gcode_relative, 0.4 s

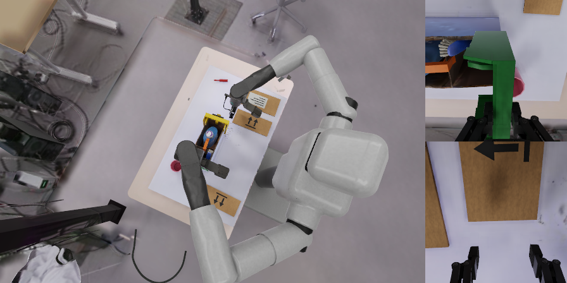R 369 -215 60, -1 0 -100, -3 100 0, 56. L 412 140 287, -1 0 -100, -3 100 0, 19. Camera 313 192 1240, 8 -17 -98, -91 -42 0

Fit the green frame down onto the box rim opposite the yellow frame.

T1 G91 G1 X0.7 Y-0.6 Z0.5 A-0.2 B-0.1 C0.0 S56.1
T2 G91 G1 X0.3 Y0.5 Z-7.5 A0.0 B0.2 C0.0 S0.0
